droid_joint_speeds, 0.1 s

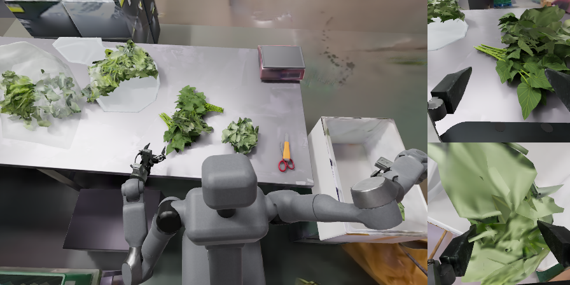R joints -46 -62 -40 94 49 2 -64, 42 -714 207, -20 -17 -97, 64 -77 0, 78. L joints 97 -59 -71 -135 -40 34 23, 416 336 131, 92 -25 -29, -26 -96 -2, 88. Camera -182 50 1251, 47 -2 -88, -5 -100 -1

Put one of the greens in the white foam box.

[0.02, 0.16, -0.12, 0.08, -0.08, -0.07, 0.24, 0.17, 0.00, 0.00, 0.00, 0.00, 0.00, 0.00, 0.00, 0.00]
